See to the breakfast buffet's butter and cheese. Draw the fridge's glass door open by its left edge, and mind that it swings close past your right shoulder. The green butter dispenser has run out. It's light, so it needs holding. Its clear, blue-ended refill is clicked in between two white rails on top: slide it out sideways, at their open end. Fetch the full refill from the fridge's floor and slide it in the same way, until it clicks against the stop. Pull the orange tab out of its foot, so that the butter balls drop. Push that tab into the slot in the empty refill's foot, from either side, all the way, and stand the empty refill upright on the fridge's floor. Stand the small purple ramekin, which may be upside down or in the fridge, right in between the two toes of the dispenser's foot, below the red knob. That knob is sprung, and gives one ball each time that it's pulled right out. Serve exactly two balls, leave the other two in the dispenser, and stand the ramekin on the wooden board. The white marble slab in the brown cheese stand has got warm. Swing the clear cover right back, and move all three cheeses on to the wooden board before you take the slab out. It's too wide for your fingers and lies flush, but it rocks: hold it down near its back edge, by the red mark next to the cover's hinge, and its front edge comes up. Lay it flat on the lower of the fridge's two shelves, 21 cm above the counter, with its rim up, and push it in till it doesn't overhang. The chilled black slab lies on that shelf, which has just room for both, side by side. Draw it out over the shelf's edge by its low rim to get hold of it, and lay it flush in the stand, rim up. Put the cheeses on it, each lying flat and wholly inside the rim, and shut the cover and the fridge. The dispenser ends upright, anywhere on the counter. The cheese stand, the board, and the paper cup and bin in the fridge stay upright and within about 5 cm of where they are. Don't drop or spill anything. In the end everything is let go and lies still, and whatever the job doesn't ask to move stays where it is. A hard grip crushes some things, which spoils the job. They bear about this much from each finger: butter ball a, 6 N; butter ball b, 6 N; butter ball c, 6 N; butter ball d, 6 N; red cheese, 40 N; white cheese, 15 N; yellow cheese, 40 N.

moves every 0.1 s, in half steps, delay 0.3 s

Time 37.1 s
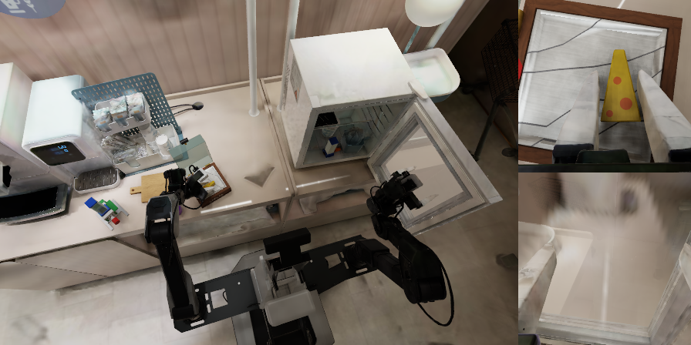C565 R639706342590505542542499409097 L447772366551570550569501428030

L499506498498500499494
L499504498498500499494
L499504498498500499504
L498504499
L498504499
L501504498
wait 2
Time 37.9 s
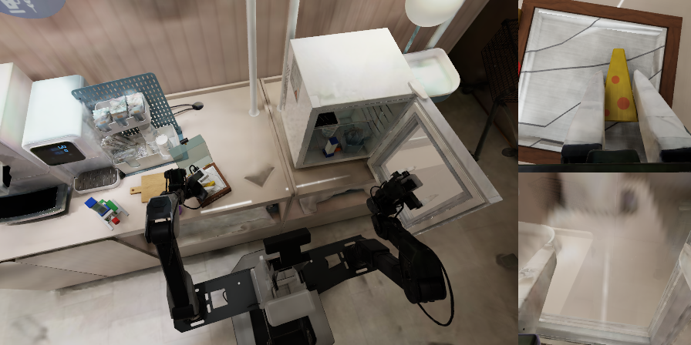C565 R639706342590505542542499409097 L447772366551570549569500428026

L498488499
L498472499
L490442497502498501500
L482416499
L437414503508490502500
L400434501506486502500
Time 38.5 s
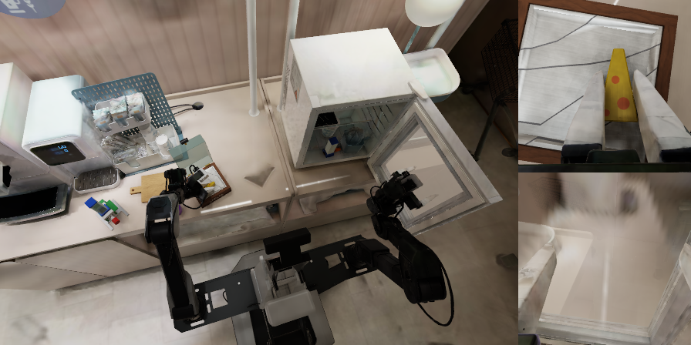C565 R639706342590505542542499409097 L447771364552572547569497428026

L375470509504482501500
L369492522504482501500
L370510528502482501500
L369514530502482501500
L374518535504482501500
